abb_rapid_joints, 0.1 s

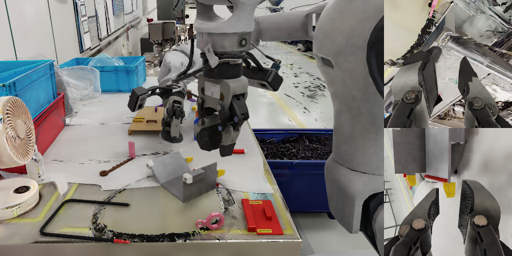R joints 2 -58 -13 -72 53 -11 46, 480 19 60, -2 87 -50, 34 -46 -82, 19. L joints -76 -69 88 -101 87 -35 50, 393 321 177, -1 1 -100, -61 80 1, 15. Camera 447 791 400, -2 -93 -38, -100 2 0
T_ROB_R: MoveAbsJ [1.7,-58.3,-13.3,-72.0,52.8,-10.5,46.3], vmax, fine, tool0;
T_ROB_R: g_MoveTo 18.8;
T_ROB_L: MoveAbsJ [-76.3,-68.9,87.7,-100.6,86.7,-34.9,49.7], vmax, fine, tool0;
T_ROB_L: g_MoveTo 14.7;

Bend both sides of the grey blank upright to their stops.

T_ROB_R: MoveAbsJ [0.3,-61.6,-13.4,-70.3,52.3,-10.3,44.7], vmax, fine, tool0;
T_ROB_R: g_MoveTo 19.2;
T_ROB_L: g_MoveTo 15.2;
